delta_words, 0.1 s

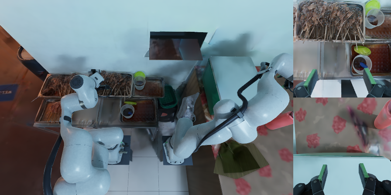R 887 734 497, 31 93 18, 0 19 -98, 67. L -332 854 517, 1 90 44, 100 -2 2, 91. Camera 1125, 0 89 46, 100 0 0

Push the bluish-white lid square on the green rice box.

R right 4 up 12 tipaway 1 open 24 L open 1
